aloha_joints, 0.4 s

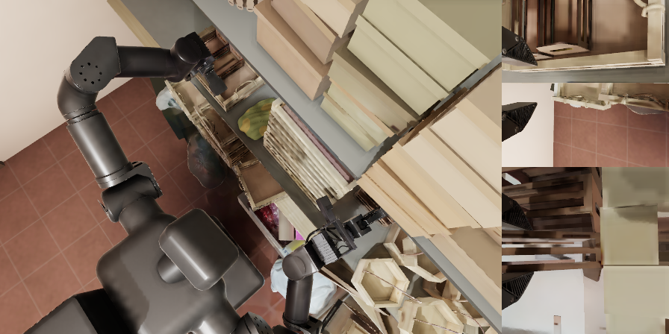R joints -15 -30 31 -124 84 49 37, 586 -248 622, 98 -17 -1, 1 -1 100, 48. L joints 14 129 -5 -107 17 24 -62, 408 567 537, 1 44 -90, -100 0 -1, 45. Camera 156 -89 1531, 18 22 -96, 78 -63 0
[0.242, 2.246, -0.082, -1.872, 0.293, 0.422, -1.085, 0.44, -0.268, -0.529, 0.545, -2.171, 1.473, 0.848, 0.645, 0.46]

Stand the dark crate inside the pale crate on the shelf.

[0.242, 2.246, -0.082, -1.872, 0.293, 0.422, -1.085, 0.45, -0.277, -0.540, 0.539, -2.205, 1.498, 0.850, 0.691, 0.04]
